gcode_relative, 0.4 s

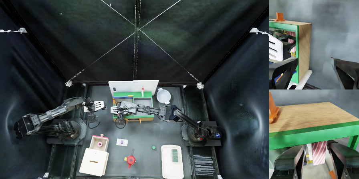R 145 118 63, 4 20 -98, -4 98 19, 36. L 134 239 171, 5 -34 -94, -12 93 -34, 62. Camera -219 17 1239, 44 -1 -90, 1 -100 2

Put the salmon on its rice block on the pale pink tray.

T1 G91 G1 X-0.3 Y1.4 Z7.0 A0.1 B0.0 C0.1 S0.0
T2 G91 G1 X0.0 Y0.0 Z0.0 A0.0 B0.0 C0.0 S62.4
